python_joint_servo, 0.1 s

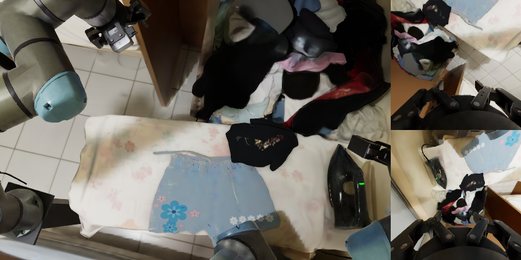R joints 44 -126 111 -96 -71 -40, 376 -463 422, 47 -1 -88, 2 100 1, 88. L joints 46 -89 93 -110 -79 -87, 531 129 346, 32 -5 -95, -67 70 -26, 88. Camera 161 -147 984, 26 7 -96, 27 -96 0
right.servo_j([0.775, -2.202, 1.938, -1.680, -1.237, -0.696])
right.gripper.move(0.088)
left.servo_j([0.795, -1.555, 1.629, -1.927, -1.382, -1.527])
left.gripper.move(0.088)

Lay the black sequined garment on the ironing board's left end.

left.servo_j([0.694, -1.408, 1.547, -1.946, -1.366, -1.805])
